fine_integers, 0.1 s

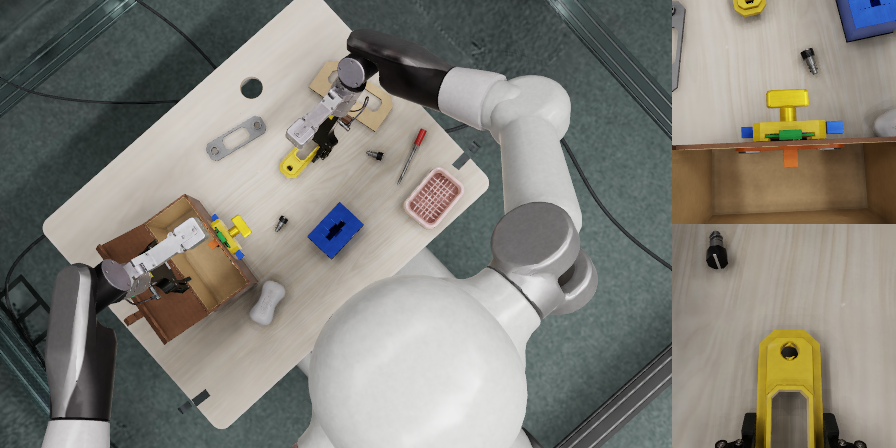R 408 -147 28, -6 63 -77, 100 9 0, 46. L 389 206 184, -3 -26 -97, -99 12 0, 69. Camera 182 -22 1421, 5 -4 -100, -67 -74 0
40758,-14665,2811,-17328,-18873,-6177,4573,38910,20628,18434,19512,-21909,2553,6887

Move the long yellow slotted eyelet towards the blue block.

39606,-13203,4259,-16289,-19567,-5928,0,38901,20610,18431,19532,-21904,2538,6920
